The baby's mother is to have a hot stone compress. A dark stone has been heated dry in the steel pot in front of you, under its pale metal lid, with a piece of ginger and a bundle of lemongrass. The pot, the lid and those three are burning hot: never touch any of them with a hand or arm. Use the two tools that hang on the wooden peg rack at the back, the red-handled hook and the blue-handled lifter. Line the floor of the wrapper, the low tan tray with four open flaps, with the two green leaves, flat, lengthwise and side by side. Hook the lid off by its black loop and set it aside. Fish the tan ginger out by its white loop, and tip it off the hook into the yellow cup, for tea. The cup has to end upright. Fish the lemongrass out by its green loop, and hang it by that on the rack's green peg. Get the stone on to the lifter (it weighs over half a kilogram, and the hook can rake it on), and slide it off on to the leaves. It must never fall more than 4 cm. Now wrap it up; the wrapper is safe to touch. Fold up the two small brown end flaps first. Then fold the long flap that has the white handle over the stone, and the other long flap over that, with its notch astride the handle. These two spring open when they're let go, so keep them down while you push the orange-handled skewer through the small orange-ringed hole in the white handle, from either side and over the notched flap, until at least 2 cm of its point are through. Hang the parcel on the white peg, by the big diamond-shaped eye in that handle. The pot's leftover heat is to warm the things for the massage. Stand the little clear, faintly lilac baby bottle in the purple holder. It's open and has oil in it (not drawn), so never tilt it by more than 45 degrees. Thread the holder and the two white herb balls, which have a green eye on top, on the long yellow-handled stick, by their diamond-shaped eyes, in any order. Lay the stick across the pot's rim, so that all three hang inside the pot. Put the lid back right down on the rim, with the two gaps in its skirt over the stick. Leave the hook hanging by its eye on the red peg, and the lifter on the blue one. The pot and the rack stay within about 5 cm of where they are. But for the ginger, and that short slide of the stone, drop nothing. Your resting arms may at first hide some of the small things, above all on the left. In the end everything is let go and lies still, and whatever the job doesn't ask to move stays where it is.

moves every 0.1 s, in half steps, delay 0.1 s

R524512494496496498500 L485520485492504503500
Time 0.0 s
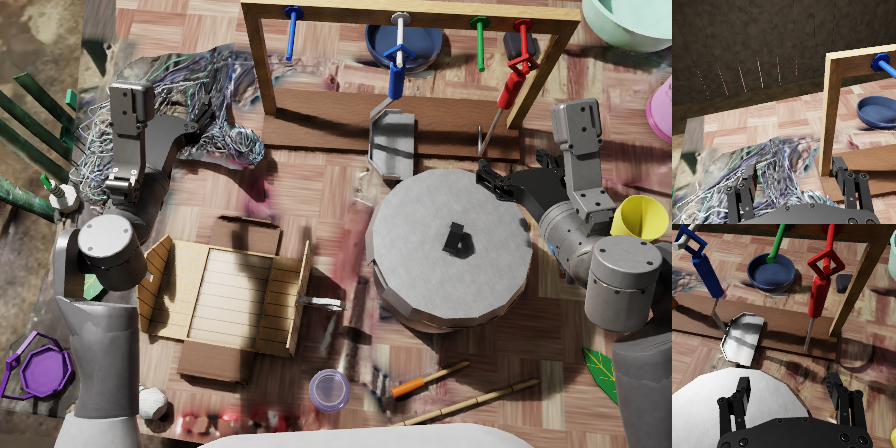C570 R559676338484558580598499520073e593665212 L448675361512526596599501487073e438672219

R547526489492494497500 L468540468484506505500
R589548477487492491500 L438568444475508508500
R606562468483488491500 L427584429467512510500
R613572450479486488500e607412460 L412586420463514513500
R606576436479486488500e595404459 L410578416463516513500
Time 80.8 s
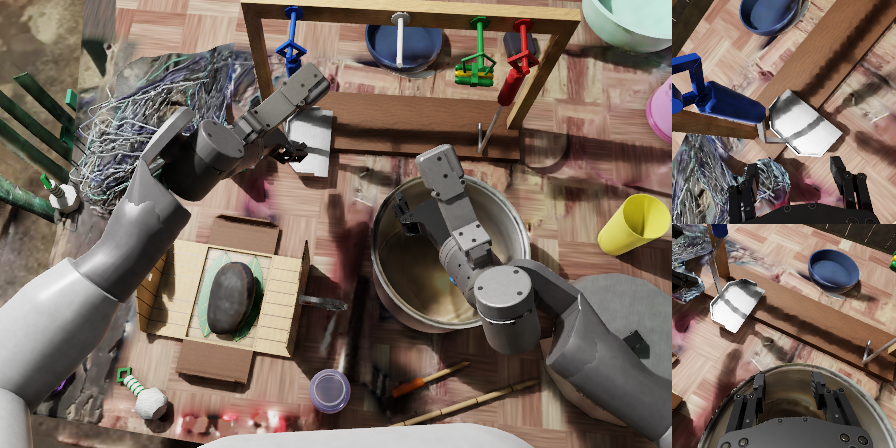C570 R523693329472560575588484545044e610651236 L481699358525581553558531425070e417645260

R379522415491468489500 L416552454469540548500
R382520416493466488500 L407552441465542545500
R383522414493466488500 L397552431460546533500
R383526414493464488500 L396548427457550521500
R385530414493462488500 L409548440456546507500
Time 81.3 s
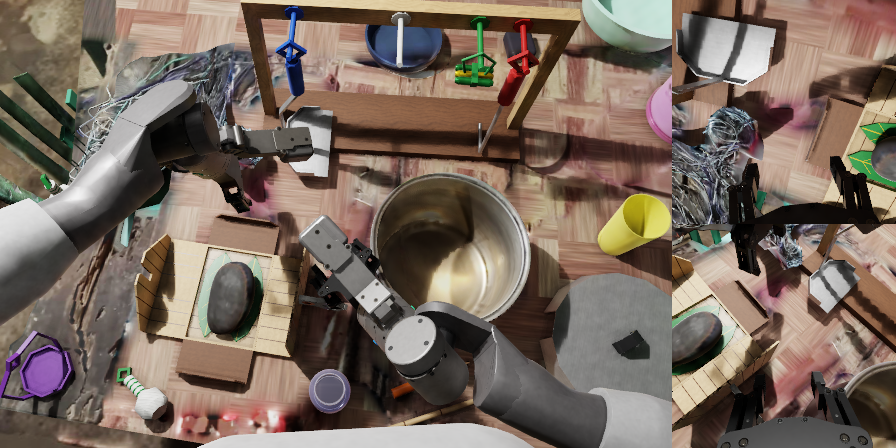C570 R496699308460568561571481568044e598658241 L462712343512598518515516403070e412627270

R387534414495460488500 L437546457454542495500
R387538414495458488500 L464550481463532493500
R390542416497458486500 L484556497474520496500
R396550421503456484500 L496554496486508497500
R400560421507454483500e414480564 L498550496e537514513
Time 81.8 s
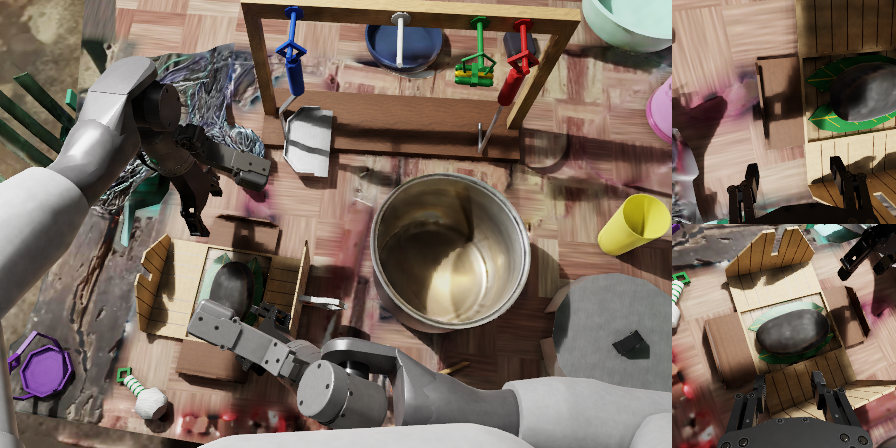C570 R464711283449577538534478591044e579660252 L452726335515597482483485403070e421626276

R436572451513466483500e429482547 L496528496e517500507
R468578478521478482500 L494508498
R492568495513490489500 L498498504
R498548498
R502522506
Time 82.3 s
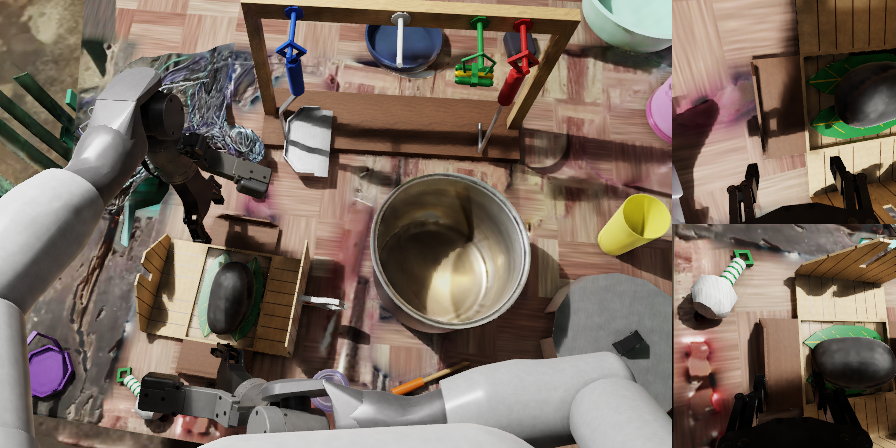C570 R456728276450579537515466593044e567659259 L451729335515597482484484403070e425627277

R500506502
R496498500
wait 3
R498514500 L498520498
R496530500 L498538498
R500540500 L497548490
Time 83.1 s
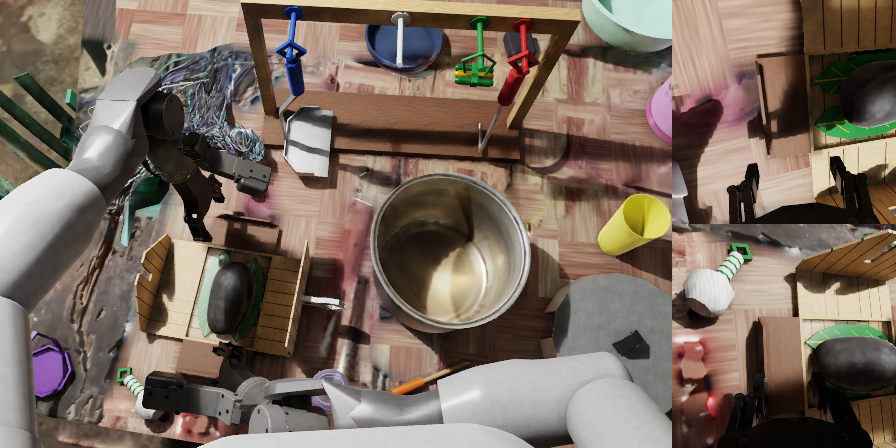C570 R455730276450578537515466593044e566659259 L451731336515597482484485402070e427628277

R500540500 L497546490
R502534500 L497538492
R502528500 L497532492
R502518500 L497522492
R502512502 L497516492
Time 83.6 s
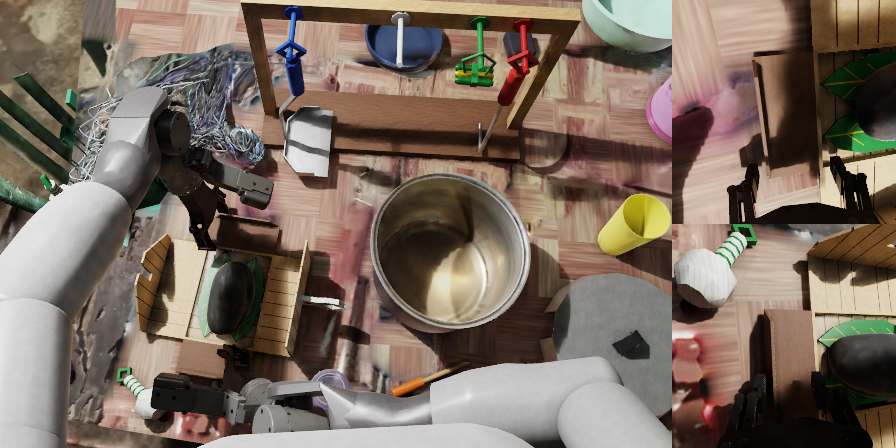C570 R455739277450579537515466593044e564660258 L451740335515597482484485402070e433633277

R501506508 L497508488
R501502514 L497506482
R503494512 L495496486
R505488508e506504494 L495488492e478480504
R503478512e510502495 L498480494e472472504
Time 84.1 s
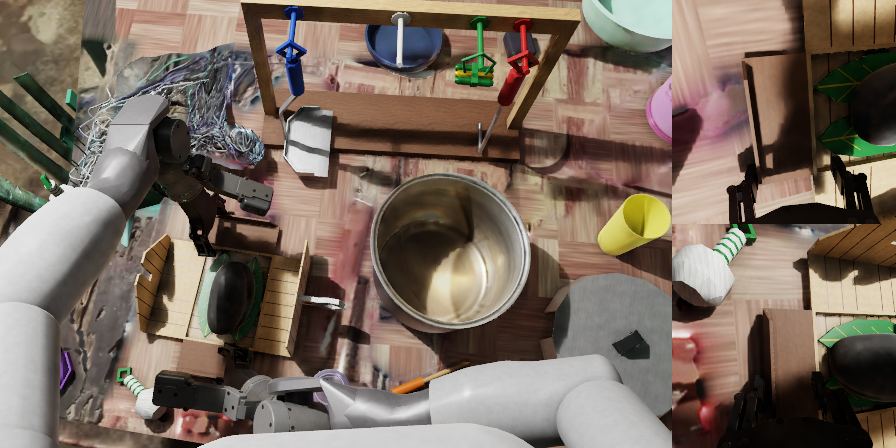C570 R455739278450579536514466593045e564659258 L451740333516597482484485402070e430633276

R503472512 L491474491
R503466520 L493470484
R504464524 L495470480
R506466532 L494472474
R506470534 L494474470
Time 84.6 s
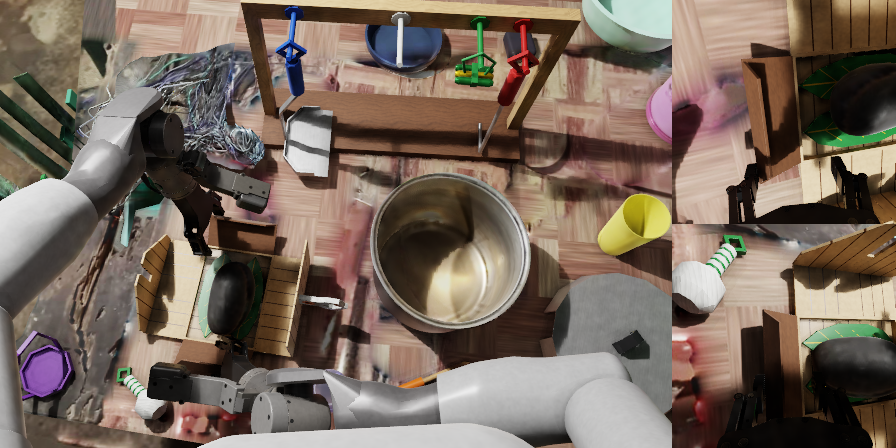C570 R455732280450579536514467593045e566658259 L450733331515597483484485402071e421626276

R509474537 L492478467
R509476537 L492482467
R507484538 L494486466e467472488
R507490536 L493490464e471472490
R506494530 L490494473
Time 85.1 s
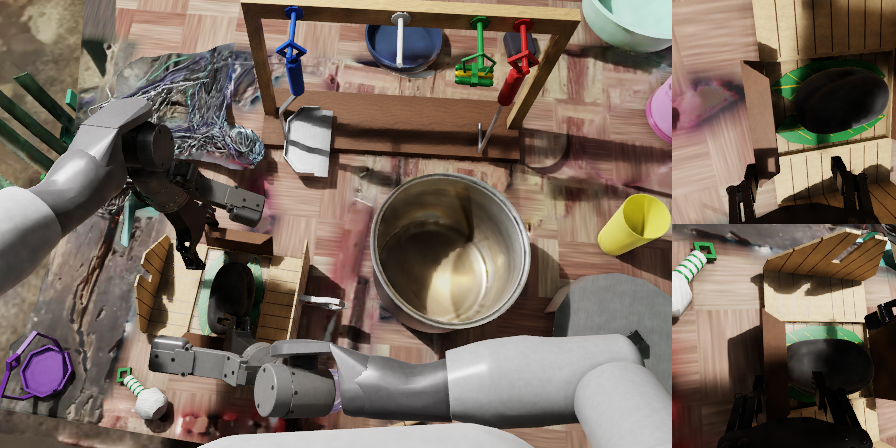C570 R457727287450579536514466593045e568655263 L449728323516597482484485402071e412621273

R506496524 L493498480
R505498514 L497500490
R503498508 L498500496
R502490500 L498490506
R501480492 L499482512
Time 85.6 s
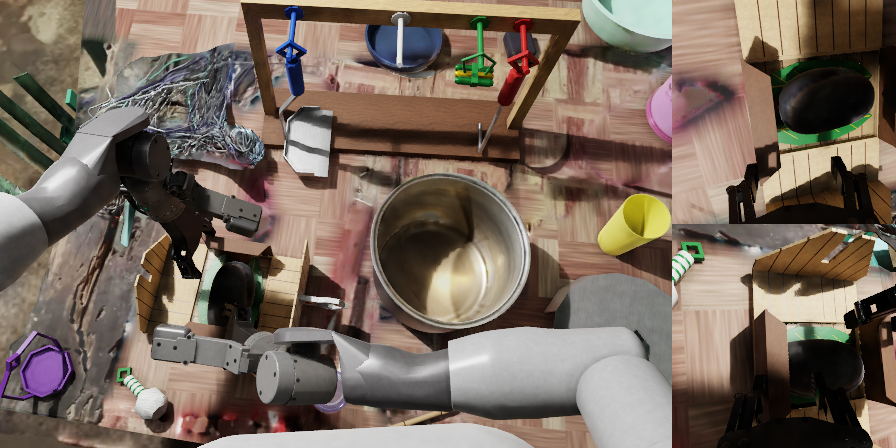C570 R457726290450579536514466593045e568654265 L449728320515597482484484403071e409618271

R499470490 L501472514
R499466492 L503466510e499472508
R500478498 L502478506e500478506
R500492502 L496492502
R502500504e499494508 L500500498
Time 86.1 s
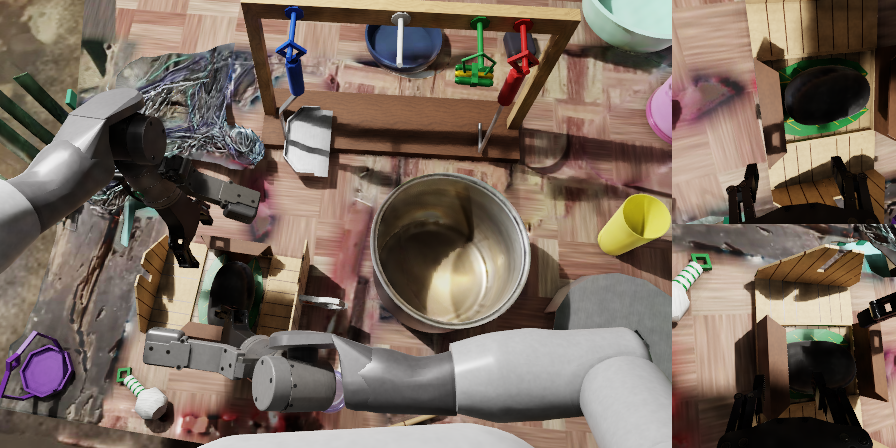C570 R457720288450579536514466593045e569654265 L449722322515597482484484403071e409615273

R502500504e499494508
hold
hold
hold
R502492474496502500460 L496490504500500502460
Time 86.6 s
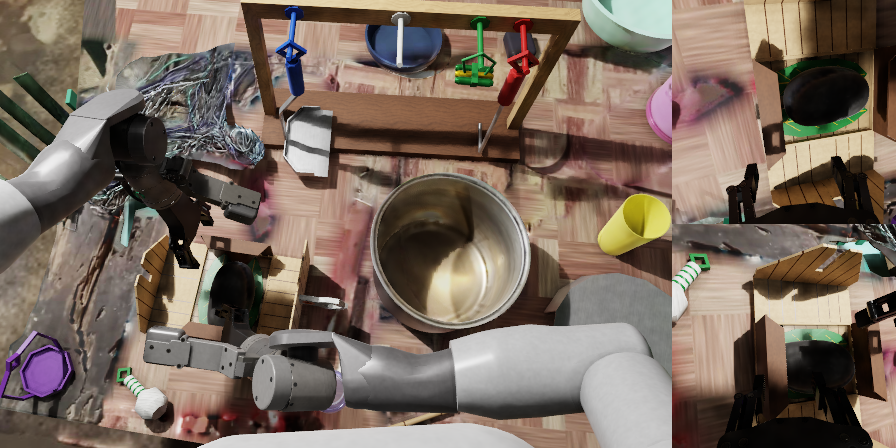C570 R457720289450579537515466593045e570654264 L449722322515597482484484403071e409614272

R502484448492504503460 L495478508500500502460
R527496426484506507468 L489470515502496494460
R559514424477508508487 L483468519503492488460
R588526441474508506500 L456484527507484481472
R595520461476506506500e599478485 L436502535510482477488
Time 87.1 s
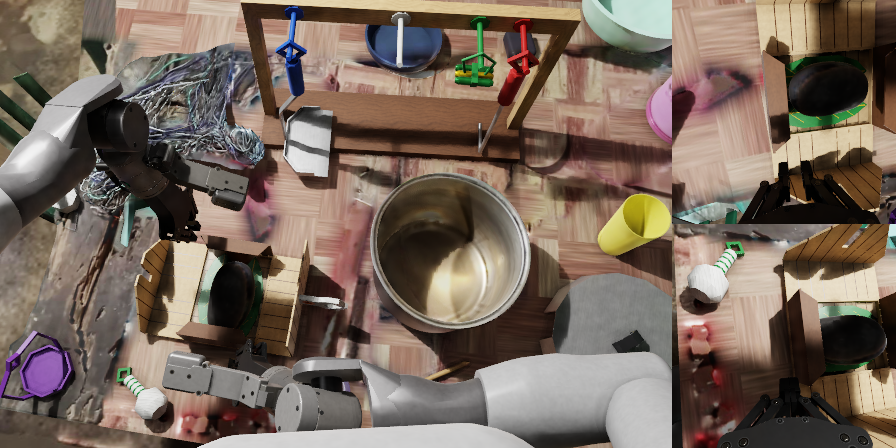C570 R467721274448581528521480596000e580656259 L445716327524596486487488401000e406613270

R600522499478508502500e594462499 L418524524511478479500
R596522529480506501500 L421534514509478481500
R573526559484504501500 L426540499507480481500e482526473
R550532577488504501500 L433542489507480479500
R515528569494502500500 L446544478505482482500
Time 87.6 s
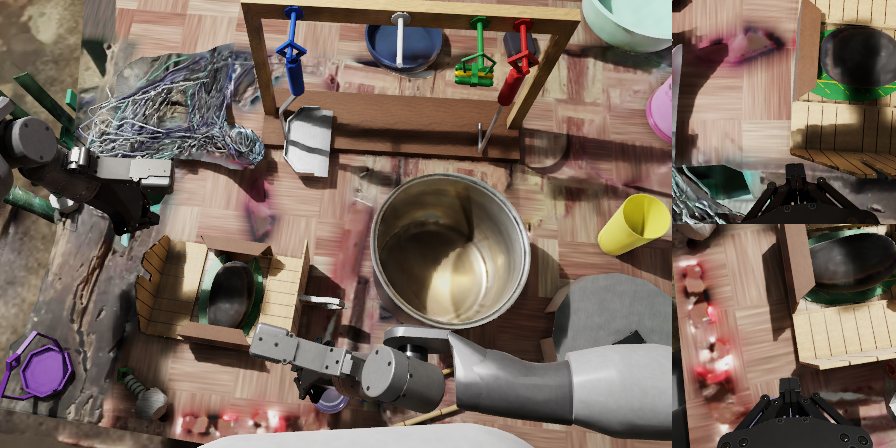C570 R486727278447584515525498597000e597649259 L429722331542591499502498400000e400618264

R494524555 L460544473503484482500
R472498528500500502500 L482532477503488484500
R471482512500502504500 L491528481503490488500
R466474506 L503518488503494490500
R464474505500500506500 L505516488501496492500
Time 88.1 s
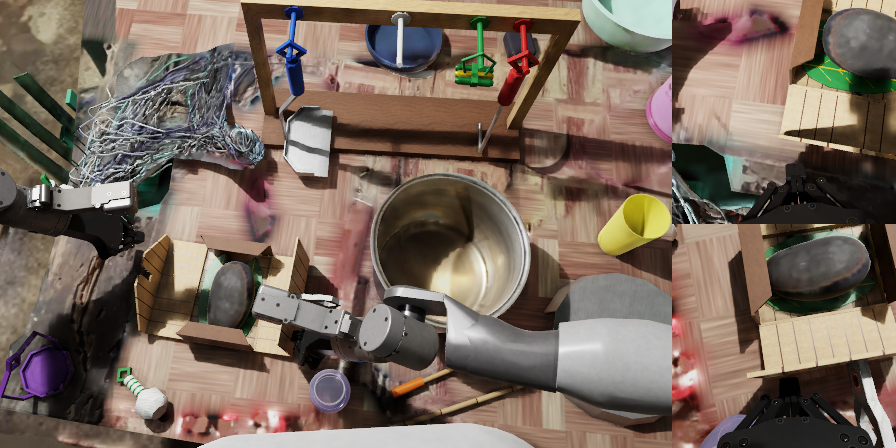C570 R484729287447584515526500596000e594647263 L423730327554584507513500401000e398624258

R460476505502500506500 L507512491
R462482505502500506500 L507512491
R458486505 L510510493
R460490505500502504500 L509512491
R460492505500502506500e473518494 L509512491
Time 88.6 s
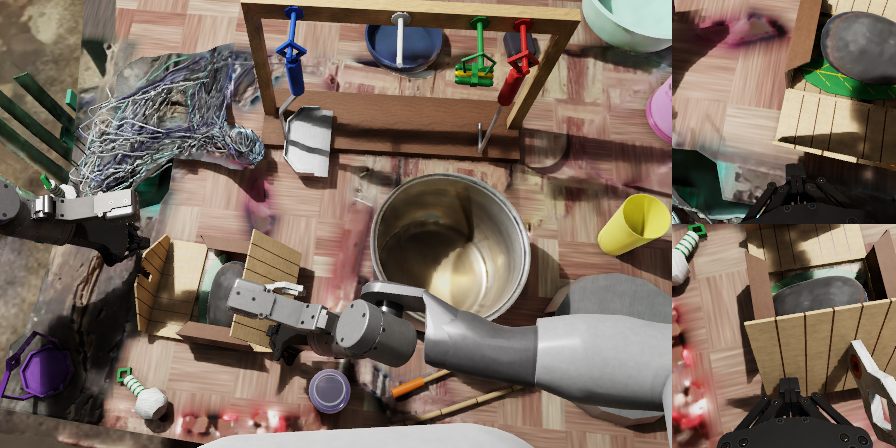C570 R475725289444581516527500596000e588649264 L425732325556582509515501401000e398626257

R460496505500502506500 L509512491
R460500503 L518496493
R460502503500502504500 L523480492500504498500
R464506503500502506500 L528470494500506496500
R468508502 L530472494500506496500
